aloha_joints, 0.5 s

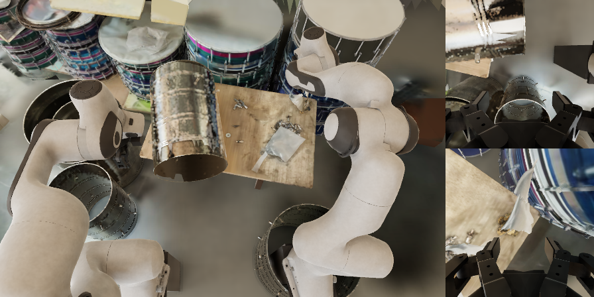R joints -16 36 14 -90 -28 128 -53, 718 -413 159, 9 -26 -96, 33 -91 27, 60. L joints 0 -41 0 -153 0 113 46, 335 307 316, 2 0 -100, -100 0 -2, 85. Camera -87 30 1123, 46 -3 -88, -5 -100 1
[0.006, -0.715, 0.001, -2.662, -0.002, 1.967, 0.799, 1.00, -0.282, 0.623, 0.239, -1.564, -0.496, 2.233, -0.932, 0.70]

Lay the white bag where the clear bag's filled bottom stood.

[0.006, -0.715, 0.001, -2.662, -0.002, 1.967, 0.799, 1.00, -0.241, 0.297, 0.281, -1.953, -0.340, 2.235, -0.584, 0.62]
